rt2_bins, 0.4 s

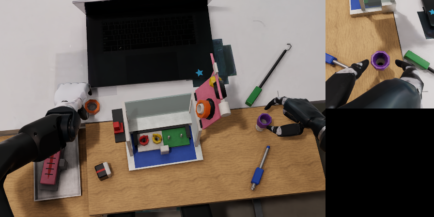R 499 -282 73, 1 69 -72, 100 -3 -1, 46, tips 10 88 164, 12 153 179, -5 100 117, -19 108 113, -38 117 111. L 568 201 32, -2 -20 -98, 100 -9 0, 53, tips 10 95 159, 11 167 162, 26 112 111, 34 109 111, 57 108 108. Camera 117 6 1117, 37 -1 -93, -3 -100 0

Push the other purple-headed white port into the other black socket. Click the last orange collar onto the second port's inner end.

0 128 128 128 128 128 128 54 128 128 128 128 128 128 128 128 128 128 128 128 128 128 128 128 128 129 128 128 128 25 128 128 128 128 128 128 128 128 128 128 128 128 128 128 128
